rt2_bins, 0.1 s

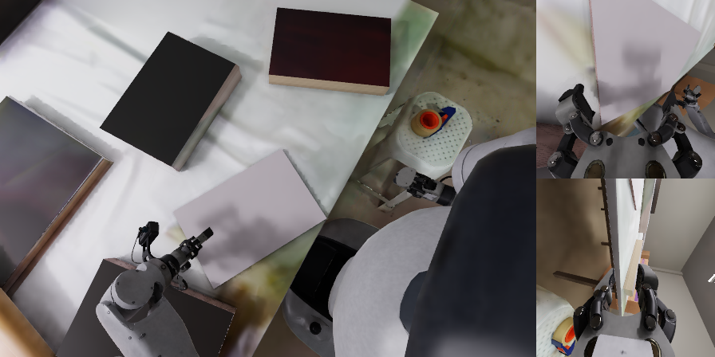R 32 -321 54, 97 7 -25, 25 3 97, 38. L 426 127 51, -12 -58 -81, -25 -77 59, 121. Camera 260 33 877, 11 -19 -97, -86 -51 0

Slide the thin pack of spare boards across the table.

0 128 128 128 128 128 128 174 128 130 128 129 128 128 0
